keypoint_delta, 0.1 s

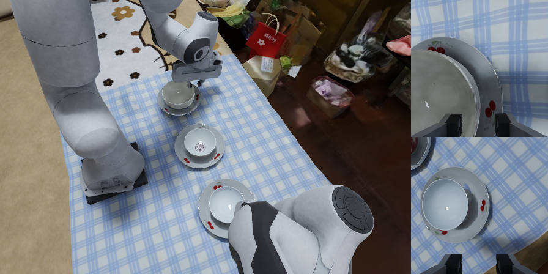R 154 607 93, -22 97 6, 93 23 -30, 31. L -44 689 660, -18 98 -10, 91 20 36, 30. Camera 774, 0 86 51, 100 0 0

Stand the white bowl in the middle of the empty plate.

R500500500504501498496499501 L507436500493500502501501505
